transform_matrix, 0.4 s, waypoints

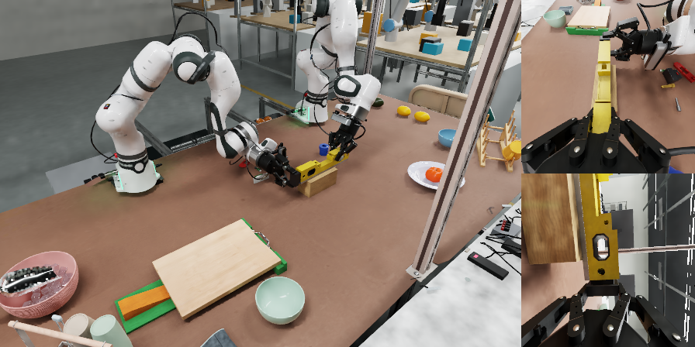R 467 -81 105, 100 4 -4, 4 -4 100, 61. L 462 154 116, 1 -57 -82, -100 -1 0, 33. Camera 1270 -850 857, -67 51 -55, 61 79 -1
right matrix: -0.038 0.040 0.998 0.467 0.998 -0.040 0.040 -0.081 0.041 0.998 -0.039 0.105; gripper: 0.061
left matrix: 0.003 -1.000 0.008 0.462 -0.821 -0.007 -0.571 0.154 0.571 -0.005 -0.821 0.116; gripper: 0.033

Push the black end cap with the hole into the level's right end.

right matrix: -0.046 0.043 0.998 0.467 0.998 -0.039 0.048 -0.077 0.041 0.998 -0.041 0.104; gripper: 0.080
left matrix: 0.007 -1.000 0.011 0.462 -0.821 -0.012 -0.571 0.153 0.571 -0.005 -0.821 0.117; gripper: 0.000
